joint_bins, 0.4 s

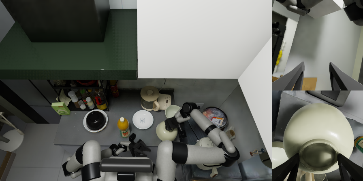R joints -33 81 -33 -124 -72 -76 -20, 317 -251 229, -4 20 -98, -35 91 20, 59. L joints 2 45 -59 -113 46 -18 -79, 147 -90 255, -43 -73 53, -75 62 24, 39. Camera -108 -43 1290, 56 2 -83, 1 -100 -2

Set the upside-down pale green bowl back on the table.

141 127 114 131 118 145 100 164 117 151 123 95 81 112 158 115
